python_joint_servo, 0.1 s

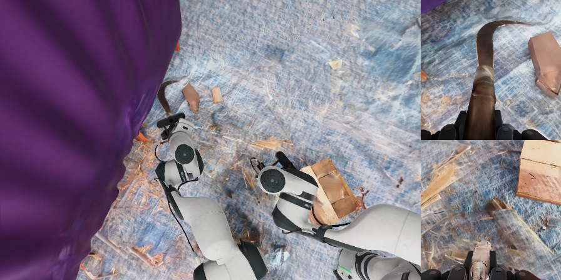R joints 2 10 27 -119 -22 121 122, 507 -48 208, 5 -26 -96, -99 -17 -1, 21. L joints 1 58 -5 -66 7 162 -4, 912 226 142, 61 -3 -79, -4 -100 1, 35. Camera 495 240 1258, 24 -12 -96, -43 -90 0
right.servo_j([0.035, 0.169, 0.477, -2.084, -0.385, 2.113, 2.122])
right.gripper.move(0.021)
left.servo_j([0.019, 1.009, -0.083, -1.160, 0.120, 2.824, -0.068])
left.gripper.move(0.035)

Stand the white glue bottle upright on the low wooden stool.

right.servo_j([0.024, 0.136, 0.489, -2.105, -0.356, 2.103, 2.106])
right.gripper.move(0.000)
left.servo_j([0.023, 1.033, -0.085, -1.124, 0.121, 2.804, -0.057])
left.gripper.move(0.000)
